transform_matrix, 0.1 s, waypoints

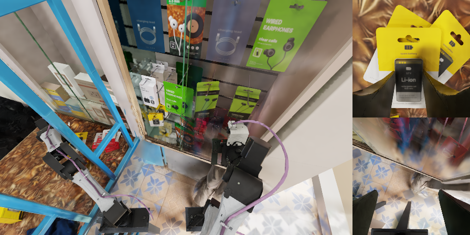R 190 -242 303, 83 2 -56, 1 -100 -1, 87. L 395 616 35, 38 30 -87, 76 -64 11, 38. Camera -82 -61 866, 62 1 -78, -1 -100 -3
right matrix: 0.557 0.011 0.831 0.190 -0.004 -1.000 0.016 -0.242 0.831 -0.012 -0.557 0.303; gripper: 0.087
left matrix: 0.526 0.762 0.379 0.395 0.708 -0.639 0.302 0.616 0.472 0.110 -0.875 0.035; gripper: 0.038

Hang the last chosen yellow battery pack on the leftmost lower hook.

right matrix: 0.556 0.011 0.831 0.190 -0.003 -1.000 0.016 -0.242 0.831 -0.011 -0.556 0.303
left matrix: 0.509 0.765 0.395 0.388 0.697 -0.636 0.333 0.618 0.506 0.106 -0.856 0.054; gripper: 0.000
